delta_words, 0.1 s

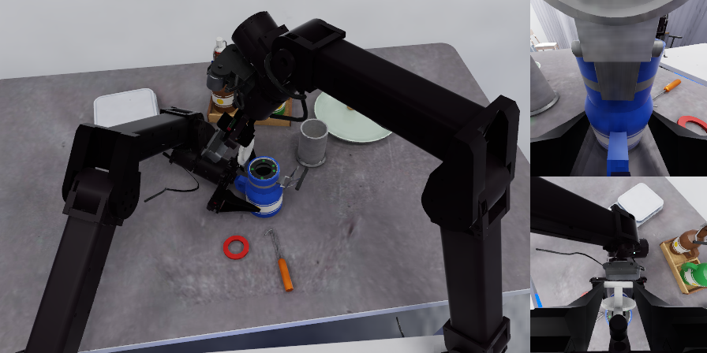R -61 520 499, -51 84 19, 39 3 92, 44. L -9 683 474, 88 30 -36, -38 0 -93, 74. Camera 717, 0 80 60, 100 0 0

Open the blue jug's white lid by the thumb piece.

R left 16 down 11 away 6 tipright 2 close 5 L tipaway 0 close 42
